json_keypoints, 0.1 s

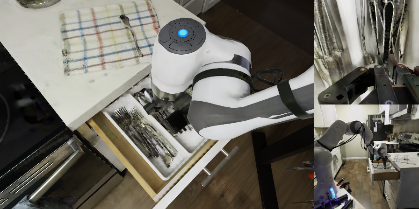R 679 -132 -133, 6 -11 -99, 79 61 -2, 14. Camera 685 143 429, 2 -45 -89, -100 -5 0
{"arm": {"points": [671.7, -118.6, -13.8, 666.0, -142.2, -132.5, 692.7, -121.7, -133.1]}}

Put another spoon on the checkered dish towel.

{"arm": {"points": [673.0, -117.9, -14.8, 668.6, -140.9, -133.7, 695.3, -120.4, -133.9]}}
